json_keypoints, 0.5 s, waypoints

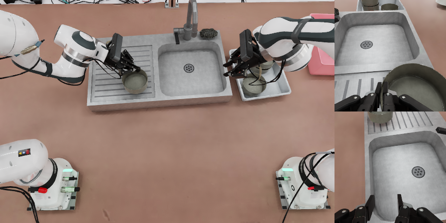R 415 -215 201, 4 61 -79, 100 -7 0, 43. L 461 176 140, -3 -75 -66, -100 3 2, 8. Camera -99 33 1037, 36 1 -93, 0 -100 -1
{"right": {"points": [409.9, -288.3, 296.3, 383.9, -212.8, 201.3, 446.6, -217.3, 201.5]}, "left": {"points": [464.9, 266.8, 218.4, 447.2, 176.8, 139.8, 474.7, 176.0, 139.4]}}

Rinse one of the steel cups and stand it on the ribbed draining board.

{"right": {"points": [440.5, -370.0, 283.7, 413.4, -294.7, 188.9, 476.0, -298.0, 189.1]}, "left": {"points": [464.1, 263.6, 187.3, 452.7, 171.9, 110.1, 472.8, 171.6, 110.1]}}
